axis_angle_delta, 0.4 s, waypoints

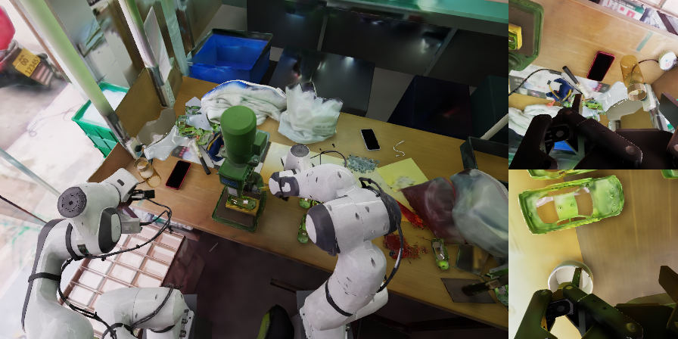R 498 -214 80, 0 0 -100, -86 50 0, 88. L 349 358 396, 49 -2 -87, -1 100 -3, 88. Camera -91 -37 1263, 52 -1 -86, -3 -100 -1

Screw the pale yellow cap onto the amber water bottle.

right position: 7.3 0.1 -1.9; rotation: 0.00 0.03 -1.00 16.5
